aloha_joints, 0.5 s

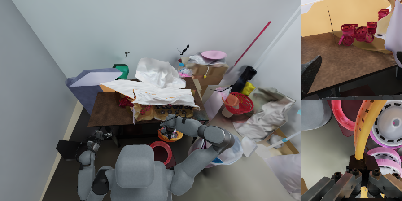R joints 87 55 -128 117 69 -42 -47, 342 -225 132, -7 -8 -99, 99 -15 -6, 3. L joints 97 -64 -72 -135 -38 32 25, 423 341 212, 95 -22 -24, -23 -97 -2, 100. Camera -77 -66 1216, 63 1 -78, 1 -100 -1
[1.695, -1.124, -1.255, -2.353, -0.667, 0.564, 0.438, 1.00, 1.518, 0.953, -2.236, 2.049, 1.208, -0.730, -0.814, 0.03]

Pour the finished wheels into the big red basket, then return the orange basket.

[1.695, -1.124, -1.255, -2.353, -0.667, 0.564, 0.438, 1.00, 1.370, 1.019, -2.223, 2.143, 1.472, -0.694, -0.447, 0.00]
